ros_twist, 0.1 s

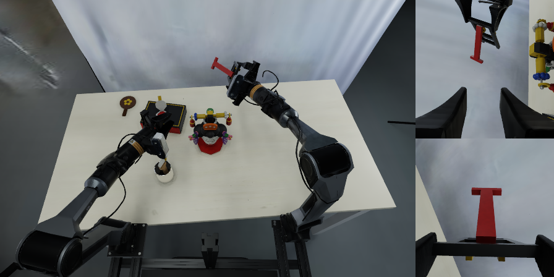R 491 -124 307, 87 42 -28, 45 -42 78, 88. L 303 114 313, 74 -67 -9, -23 -13 -97, 28. Camera -161 4 934, 53 -2 -85, -5 -100 -1

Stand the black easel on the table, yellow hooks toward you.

right_twist: {linear: {x: 0.043, y: -0.099, z: -0.054}, angular: {x: 0.24, y: 0.32, z: -0.54}}
right_gripper: {position: 0.075}
left_twist: {linear: {x: 0.000, y: 0.000, z: 0.000}, angular: {x: 0.00, y: 0.00, z: 0.00}}
left_gripper: {position: 0.027}
